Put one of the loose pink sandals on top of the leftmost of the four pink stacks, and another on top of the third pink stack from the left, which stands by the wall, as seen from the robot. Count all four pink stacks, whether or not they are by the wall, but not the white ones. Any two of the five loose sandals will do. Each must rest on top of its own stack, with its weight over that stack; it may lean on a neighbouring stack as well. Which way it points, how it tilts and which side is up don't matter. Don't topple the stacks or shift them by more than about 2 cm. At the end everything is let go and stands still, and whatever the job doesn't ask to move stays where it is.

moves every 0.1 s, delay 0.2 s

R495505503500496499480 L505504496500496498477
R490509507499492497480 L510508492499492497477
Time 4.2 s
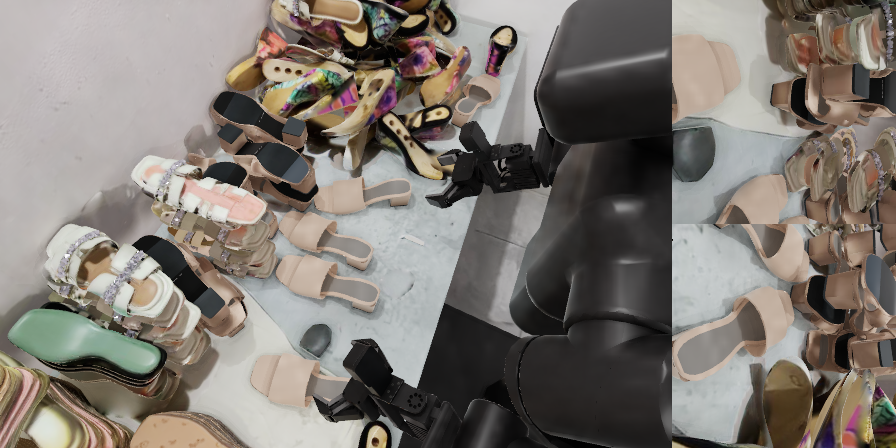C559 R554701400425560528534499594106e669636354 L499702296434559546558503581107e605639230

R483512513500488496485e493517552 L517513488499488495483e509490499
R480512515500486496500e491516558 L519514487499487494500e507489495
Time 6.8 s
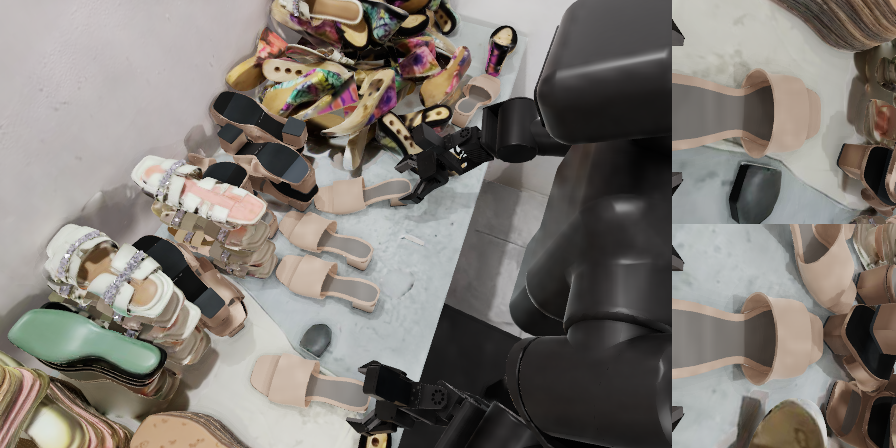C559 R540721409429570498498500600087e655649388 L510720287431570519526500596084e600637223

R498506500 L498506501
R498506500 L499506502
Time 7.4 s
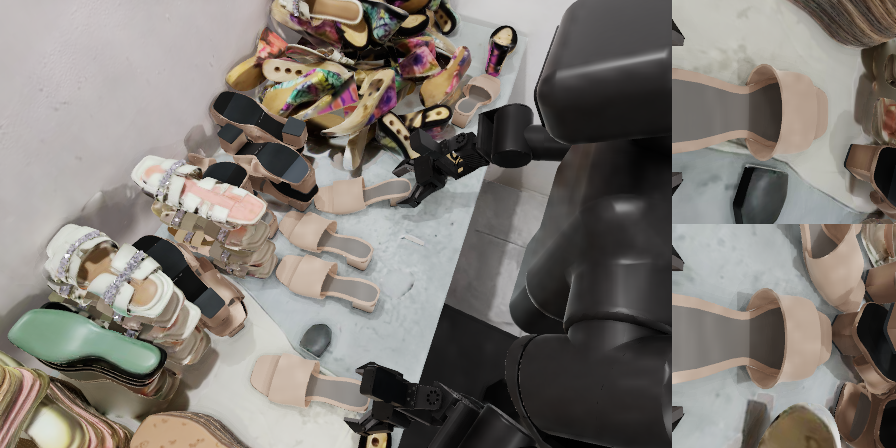C559 R539725409429570498498500600087e653651388 L510723287431570519526500596084e596639222

R499500500
hold
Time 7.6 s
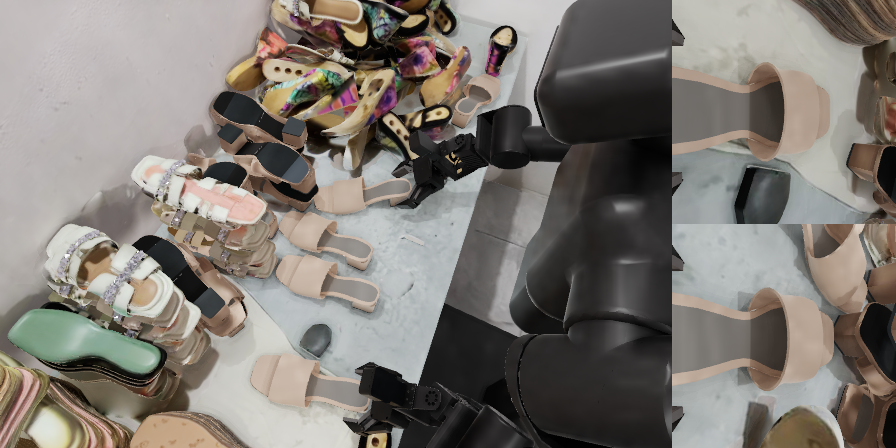C559 R539725409429570498497501600087e653651388 L509724287431570519527500596084e595639222

hold
hold
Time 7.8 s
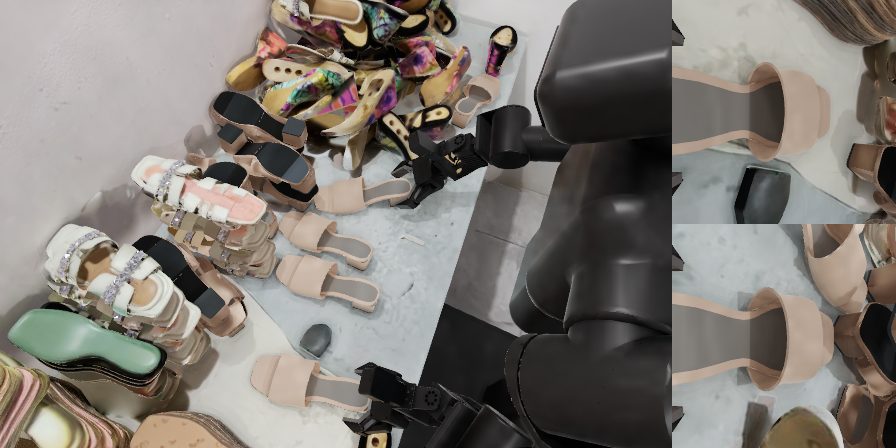C559 R539725409429570498497501600087e653651388 L509724287431570519527500596084e595639222

R500500500500500501460 L500500500500499500460
R500500500500500501460 L500500500500499500460
R501501500500500500460 L500500500500500500460
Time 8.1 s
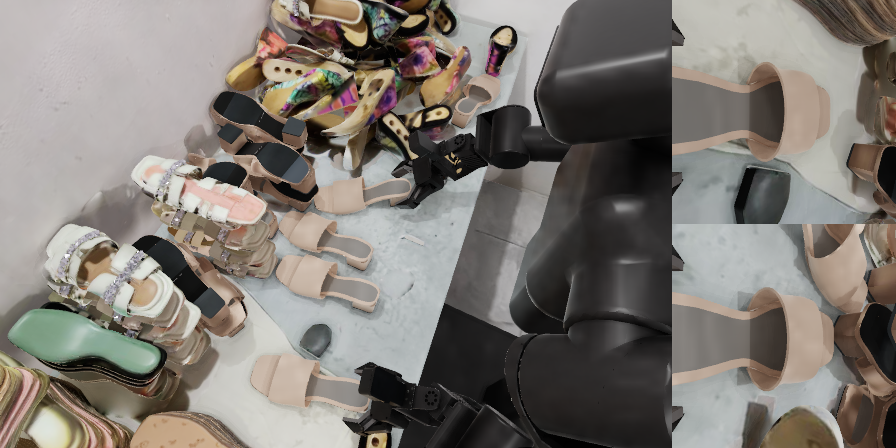C559 R538725409428569498497500600067e653651388 L509724287431570519526500597064e595639222

R501500500500500500460 L500499500500500500460
R500500500500500500460 L500499500500500500460
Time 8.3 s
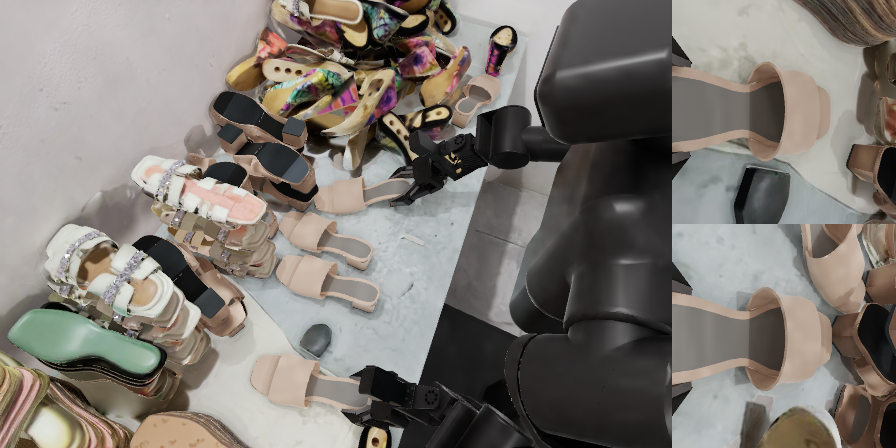C559 R538725409428569498497500600055e653651388 L509724287431570519526500597055e596639222

R500500500500500500460 L500499500500500500460e495499495
R508495499501501500460 L501489500500500501490e497494492
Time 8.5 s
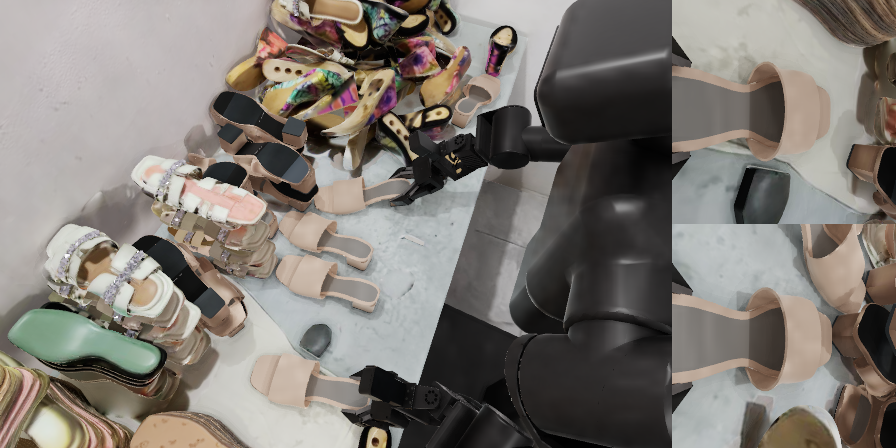C559 R538725409428570497497500600055e653651388 L509724287431570519526500597055e595639221

R515491498 L501479500501501503490
R516484499500501503490 L502471503501501503490
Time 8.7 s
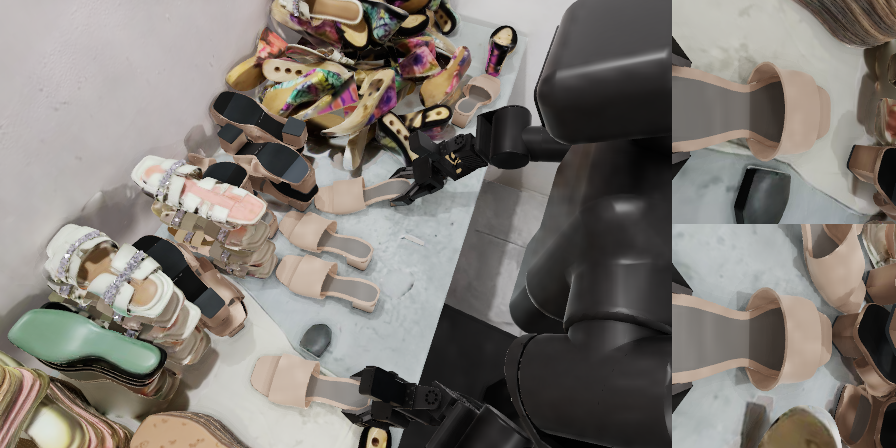C559 R540725409428570498497500600055e654650387 L509723287431570519526500597055e595638220

R513478500500501505490 L503468503500502502490
R509465500500501507490 L504460508501504502490
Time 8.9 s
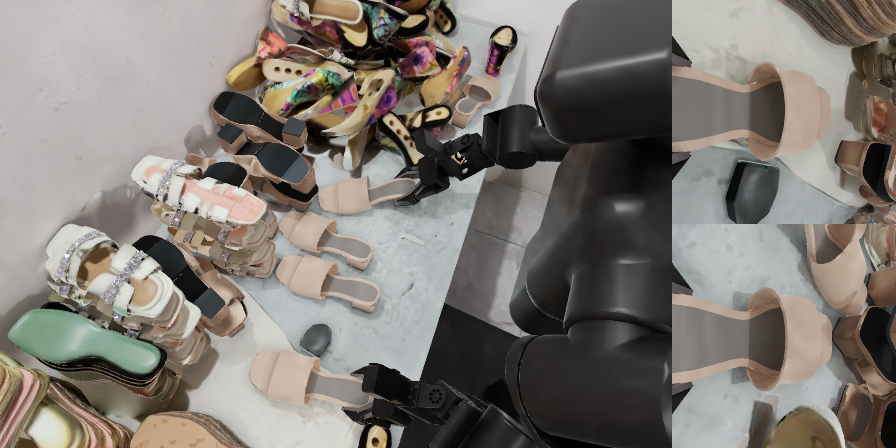C559 R543722408427569499498500600055e657648386 L510717288429568520527500596055e595636218

R505453500500501510490 L505456509501505503490
R499448501501502513490 L504454512501506503490
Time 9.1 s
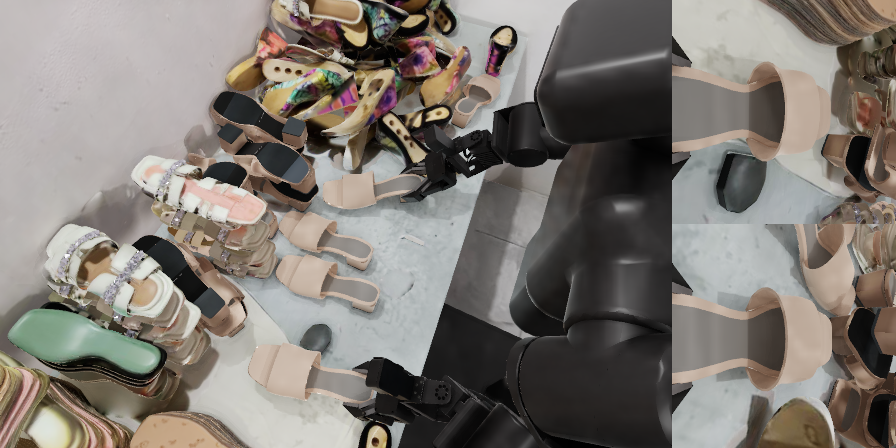C559 R545716408424565499498500600055e662645384 L510709290429567522530500596055e596633216

R496449500500503513490 L503456513501506503490
R485453499500506508490 L497457518501505502490
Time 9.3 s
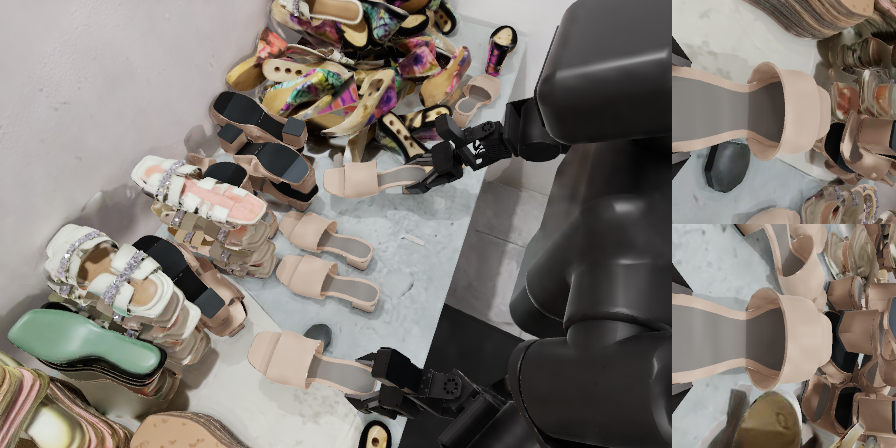C559 R545705408419558500499499600055e665641382 L511700292429565526534500594055e595629213

R476455499500509503490 L493459521500505501490
R465457497500510503490 L485459526501505502490
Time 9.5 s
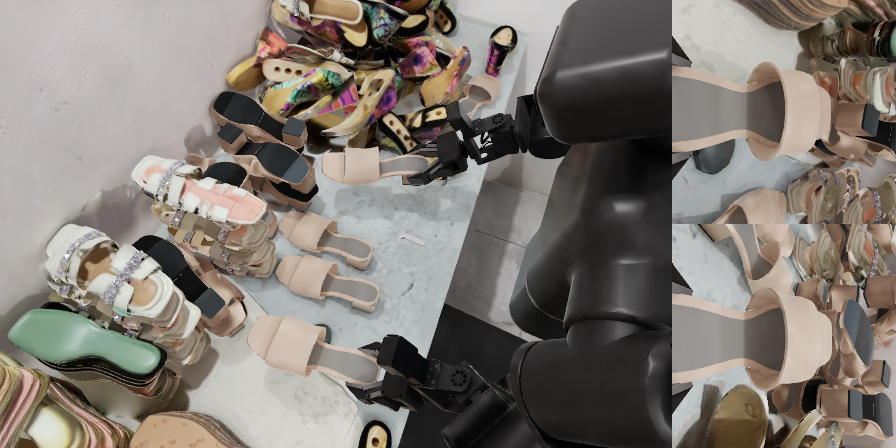C559 R542694408416554505506500600055e666641379 L512690296430565529538500592055e593629211

R459460498501510503490 L481463528501505502490
R464468496500507503490 L481469523502503503490
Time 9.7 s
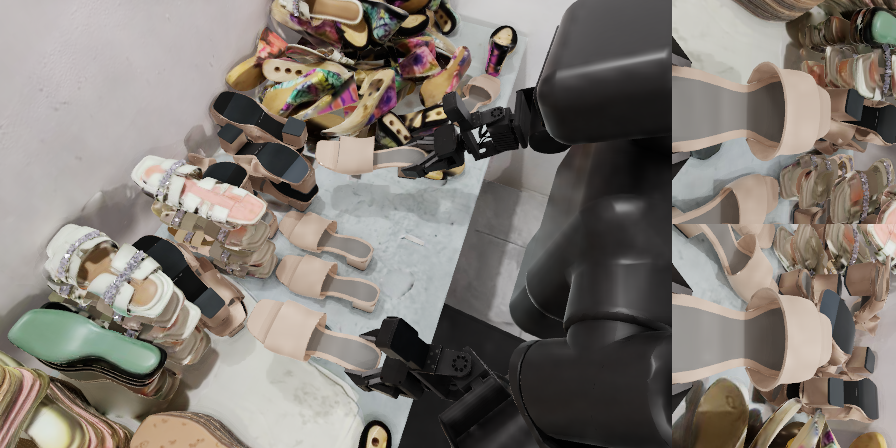C559 R538689408417554510512499599055e663644378 L510685300431566531541500591055e591632212

R470472497500505504490 L482474518502502503490
R483484499500503503490 L491487510
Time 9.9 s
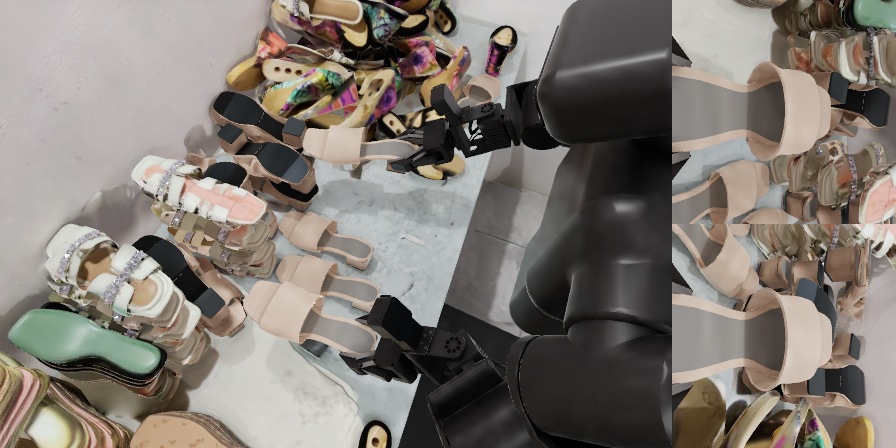C559 R531683407417554515518500598055e658649377 L507679305431565534544500590055e588638215

R491491499e495503505 L493491504
R497497500e500500505 L498497500
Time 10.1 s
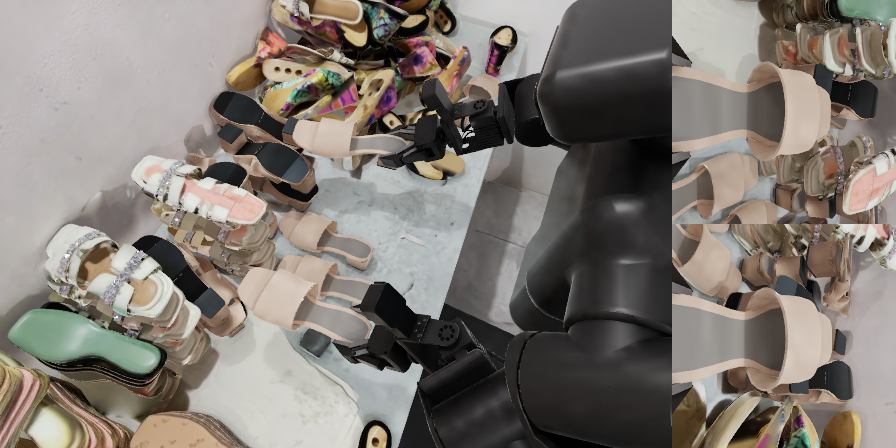C559 R527680407417552517520500598055e654652377 L505676307432564535545500589055e586642218

R498497501 L499498500
R498497501
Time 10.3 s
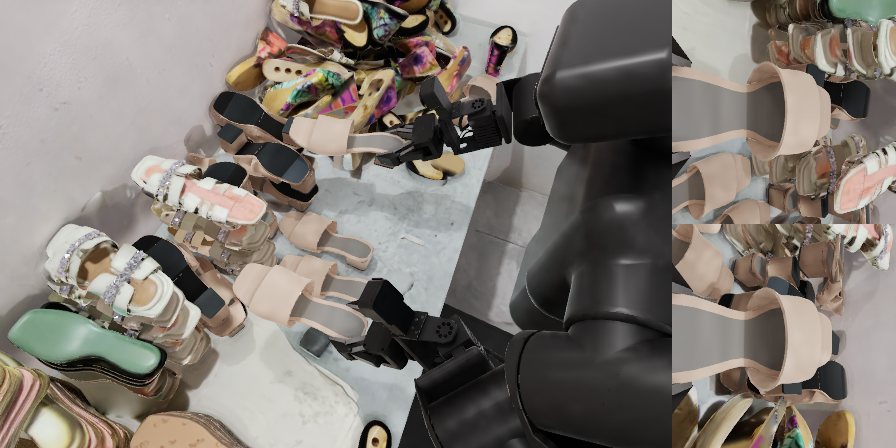C559 R527680407417552517521500598055e654652377 L505676307431564535545500589055e586642218

R498497501
R499497501
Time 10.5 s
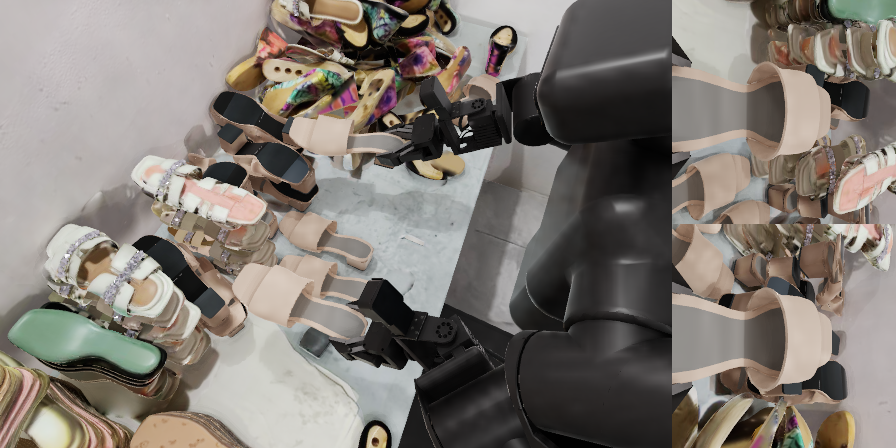C559 R527680407416552517520500598055e654652377 L505676307431564535545500589055e586642218

hold
hold
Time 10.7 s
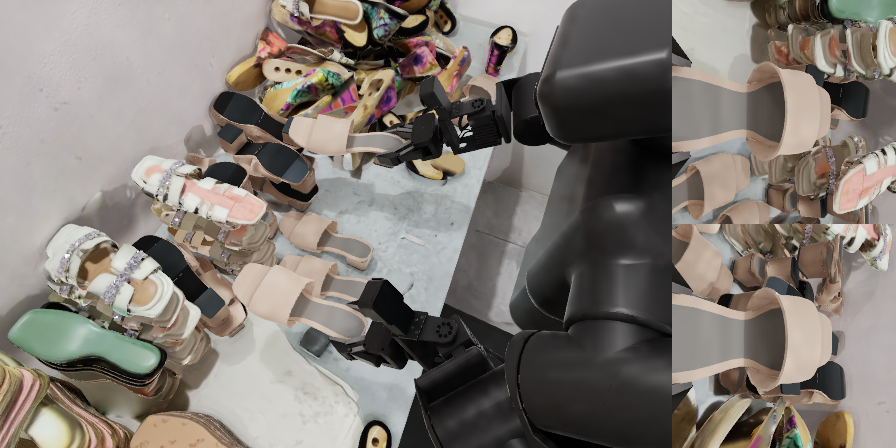C559 R527679407416552517520500598055e654652377 L505676307431564535545500589055e586642218

hold
hold
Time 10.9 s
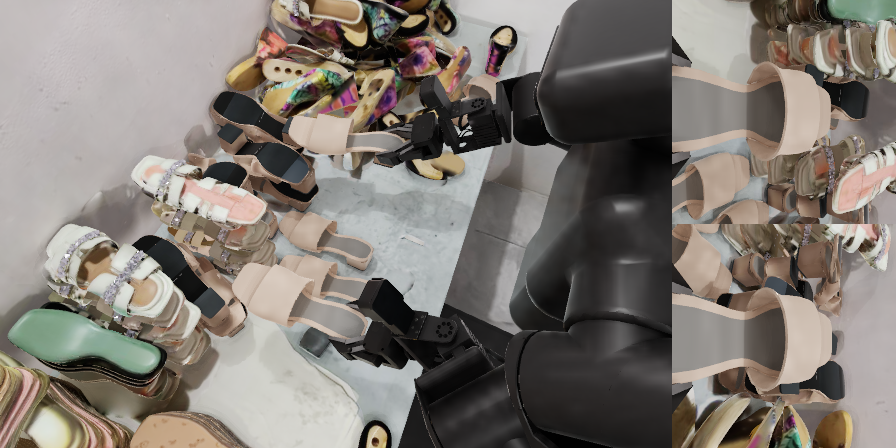C559 R526679407416552517520500598055e653653378 L505676307431564535545500589055e585643219

R490497499501501498490 L489501505
R480495497501503497490 L478501511
R471489494500503499490 L468499513
R469489494500503498490 L466498515500498501490
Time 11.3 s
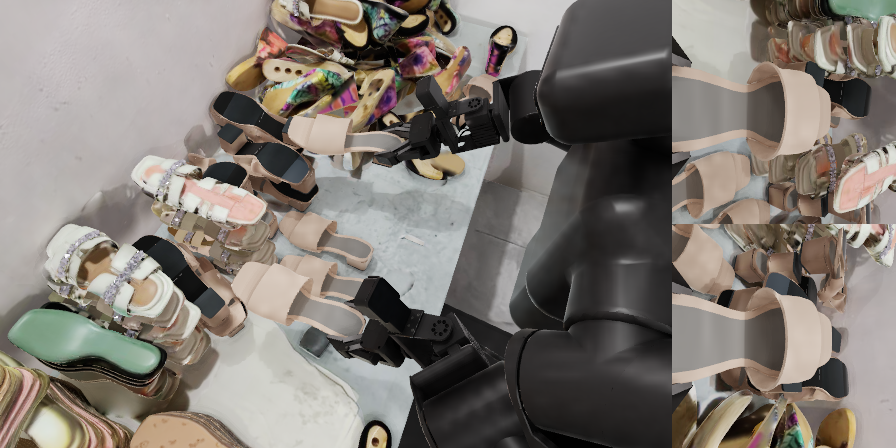C559 R523679407419554520523498597055e648656378 L502677309432565535545500589055e582647222

R468489495500504498490 L466499515
R468489495500504498490e452514506 L465498517e463521523
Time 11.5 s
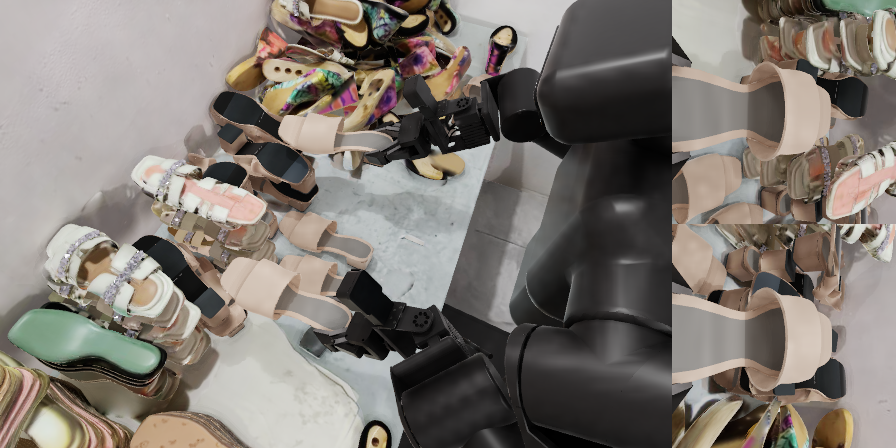C559 R518678406421556523526497597055e639660378 L496677312432565534545500590055e578653229

R469490495500504498490e453511506 L466499516e460515518
R469489497501503498490 L466499515
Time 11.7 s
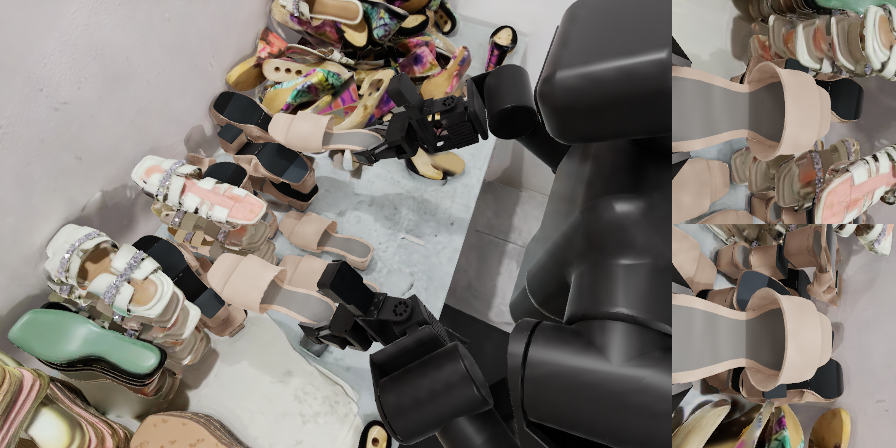C559 R512676405423558525529497596055e630663379 L489677315432565534544499590055e571658234

R468490494500503498490 L469499516500500500490
R468490495500504497490 L469500517
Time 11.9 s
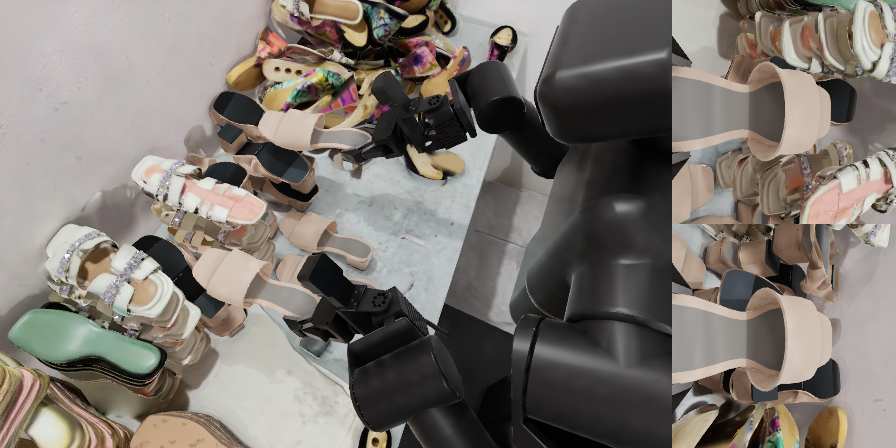C559 R505674405425560529532495595055e617665379 L481678319431565533544500590055e563661240

R469491497500504497490 L468499517e463504515
R468491498500504497490e456496500 L469500517501500499490e462500511
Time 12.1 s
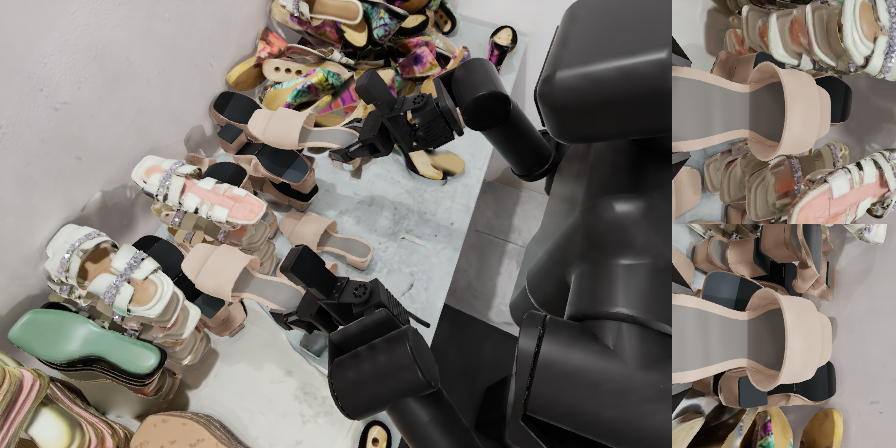C559 R500673405427562531535494594055e610666378 L476678321431565533543500590055e558663243

R469494500499503497490e460494505 L468501515
R469494504499502498490 L468501515499501500490
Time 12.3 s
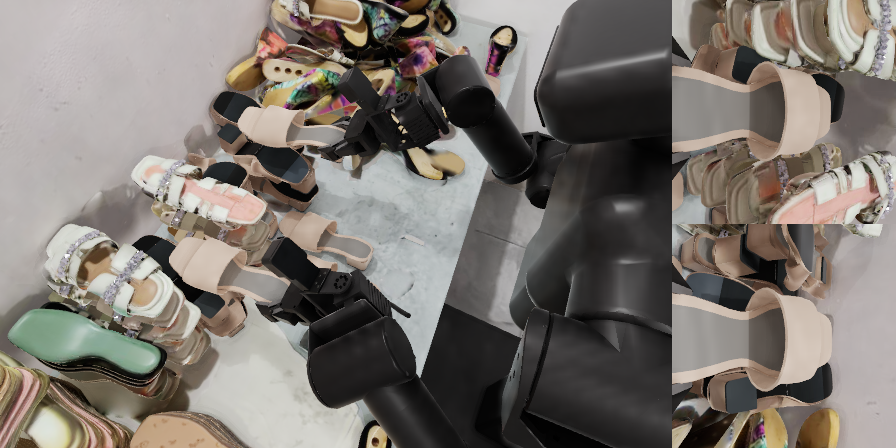C559 R493671404430564533538493592055e599665377 L468678325432566533543499590055e549663246

R471496506499502498490 L469502516
R471497506498502497490 L469502516499502501490
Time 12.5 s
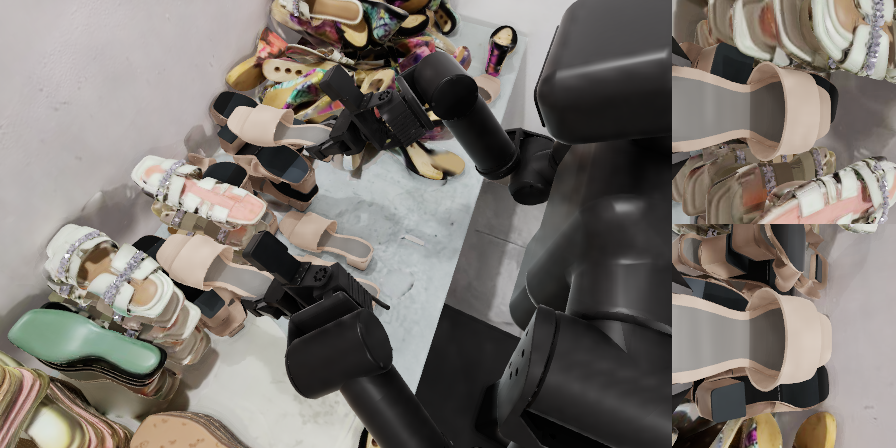C559 R488671405432565534539493592055e593664378 L464679327432566532543500590055e545663248

R471500510498503496490 L469503515499503502490e469492506
R471501511499503497490 L469504515498503501490e469490505
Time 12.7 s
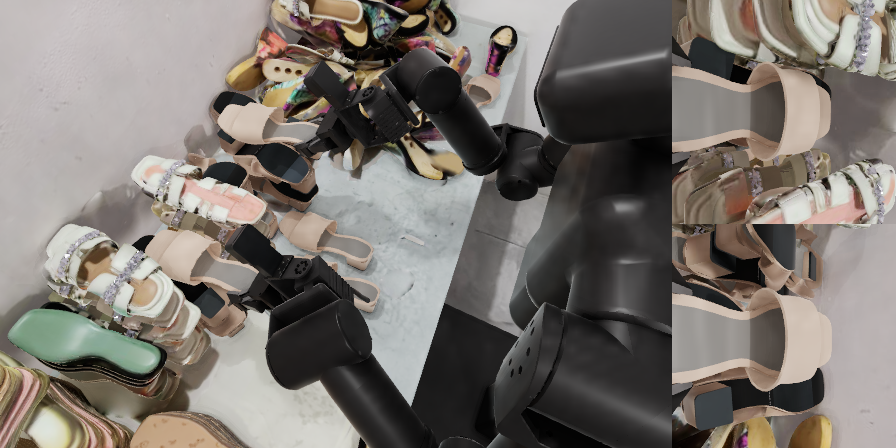C559 R483671406434567534540493591055e587662381 L457680330432566532544501590055e539662251

R476509508499502498490 L471505512497502501490
R480516504 L474503512498502501490
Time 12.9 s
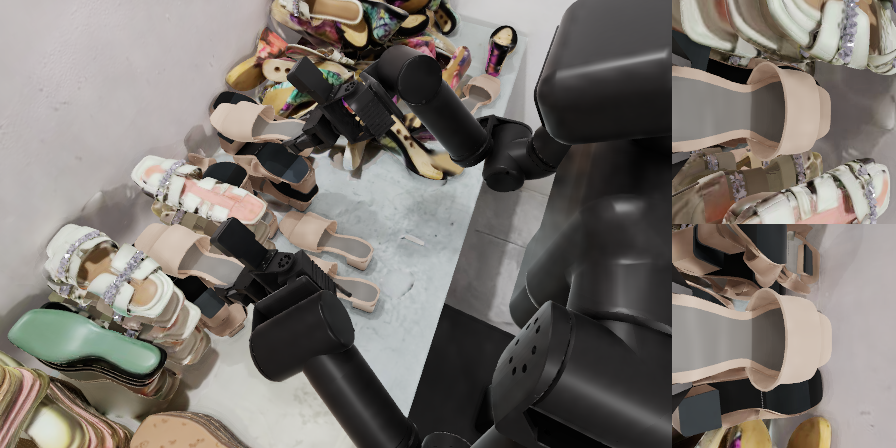C559 R477671409436568535543493590055e582659383 L451681332432566533545503589055e533660252

R490513503e501495520 L486502507
R497513501e506497522 L490502502500502501490
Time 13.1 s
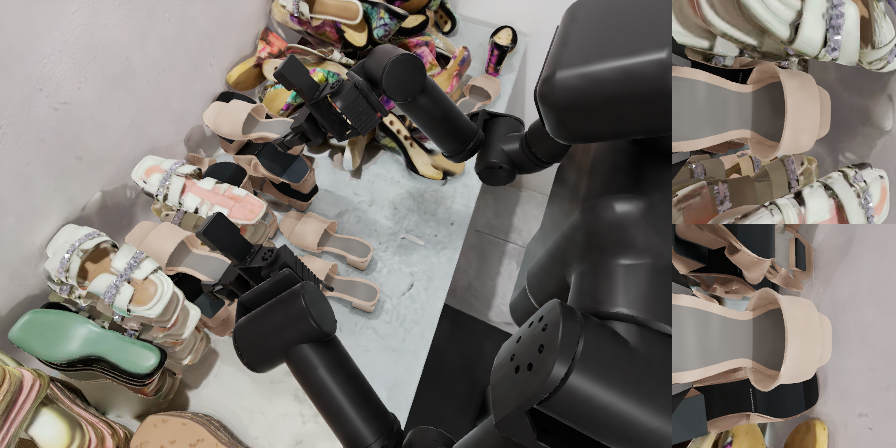C559 R472674410437569535543494590055e580658386 L445682334432566532546504589055e529659254

R499517503 L491504500501503501490
R500519500 L492504498
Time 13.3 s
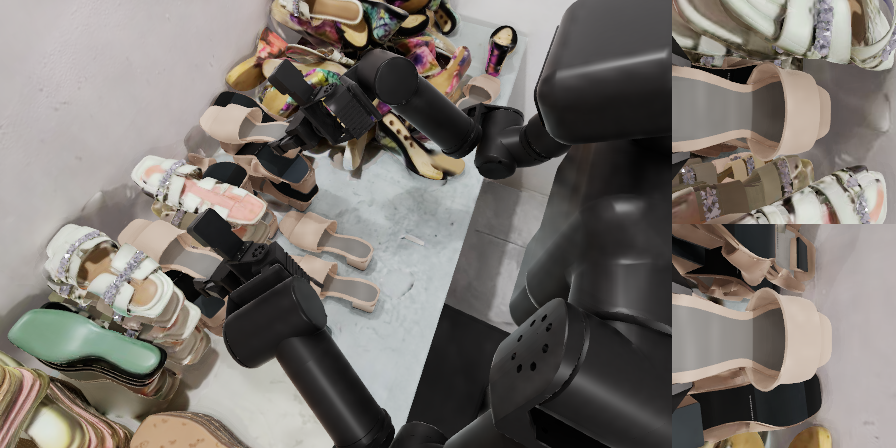C559 R471676411436569535543494590055e581657390 L443682335432565534547504588055e526658253

R501513499 L496503500
R501510499e505496516 L496503500500503500490
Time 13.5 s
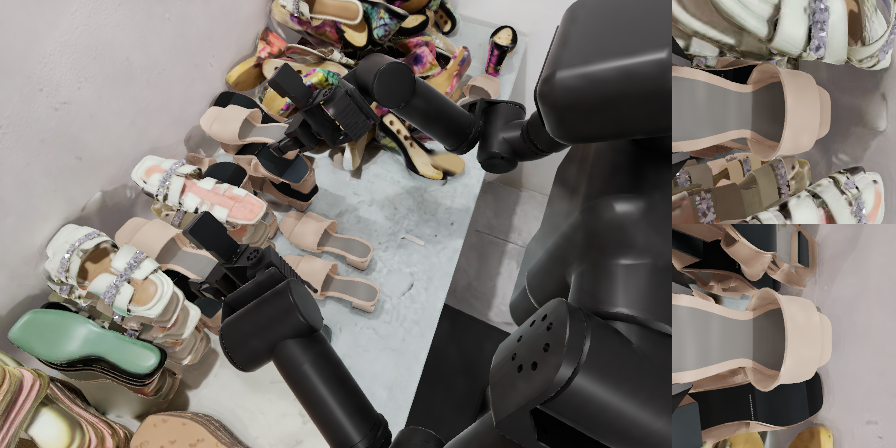C559 R471679411436569535543494590055e582657392 L441682334432565534548504588055e526657253

R500510499e505495519 L495504499500504500490
R501510503 L493504496
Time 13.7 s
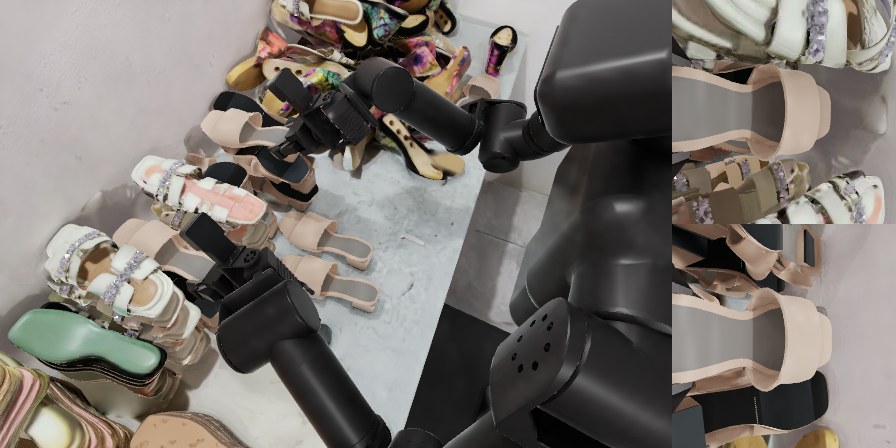C559 R471681411436569535543495590055e583657395 L440683334432564536550504587055e524656251

R500507500 L496503498
R500506499 L498504499
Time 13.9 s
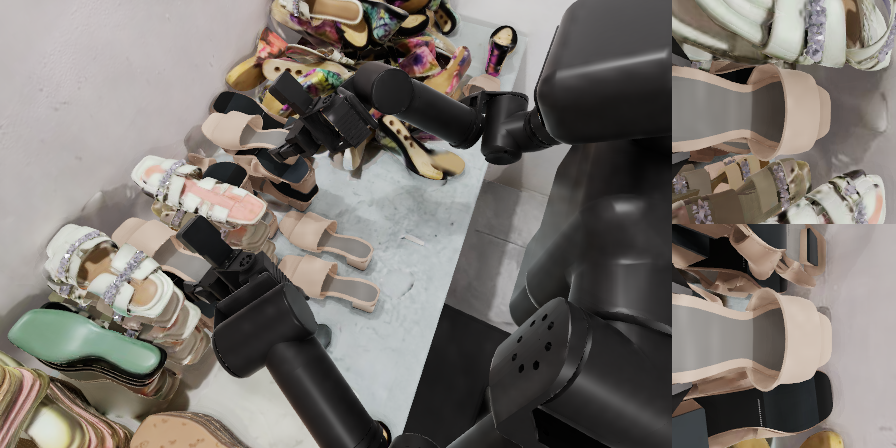C559 R471682411437569535543494590055e584656396 L439683333432564536550505586055e524656251

R500507499e502496510 L499505500501502500490
R500509500e502495513 L499506500501502501490
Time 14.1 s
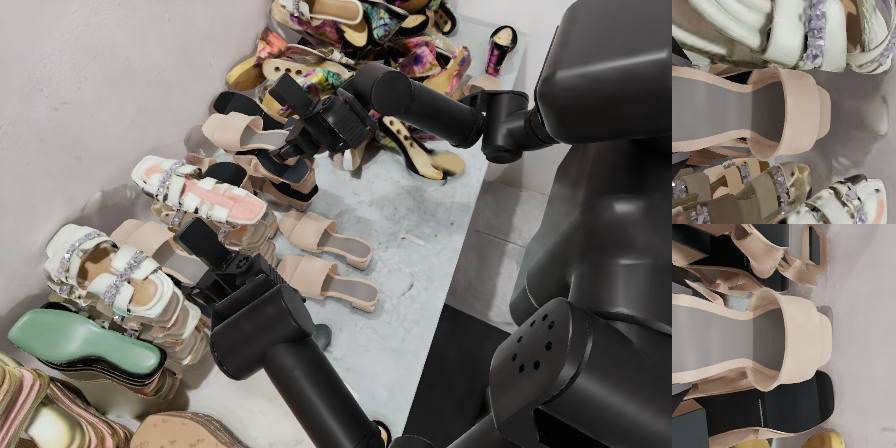C559 R471683411437569535543494590055e584656397 L438683333432564536550505586055e523655250

R500508502 L499507499
R500504500 L502506500
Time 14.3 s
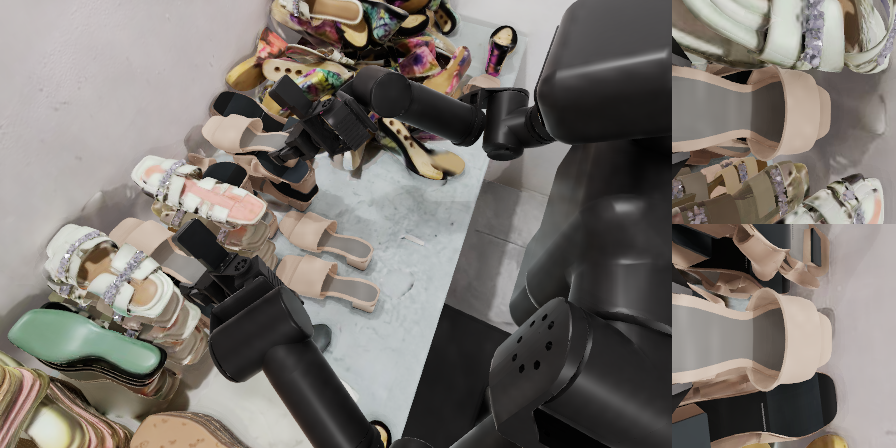C559 R471685411437569535543494590055e585656399 L437683333432563537551504586055e523655249

R500502499 L502504500
L502503501
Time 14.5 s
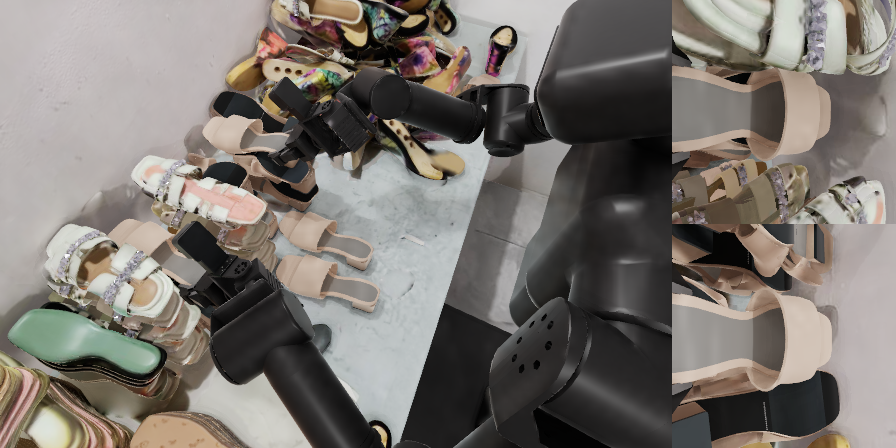C559 R471685411437569535543494590055e585655400 L437684333432563537551505586055e523655249

L502503501
L502503501
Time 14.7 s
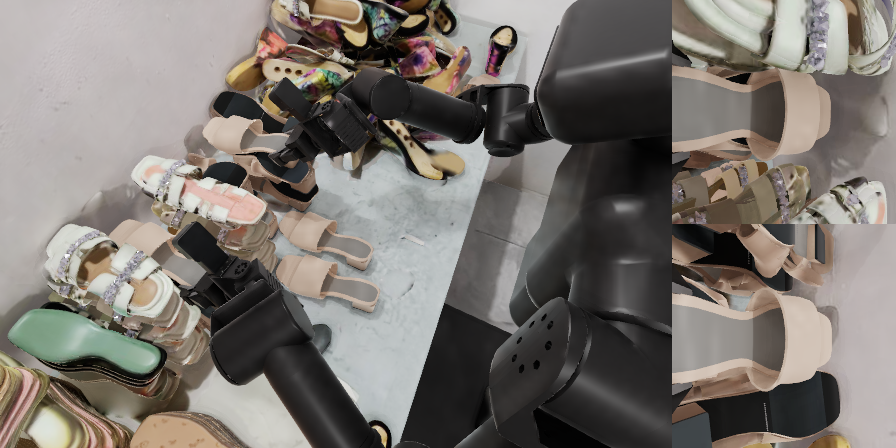C559 R471685411437569535543494590055e585655400 L437684333432563537551505586055e524655249

L502503501
L501502501
hold
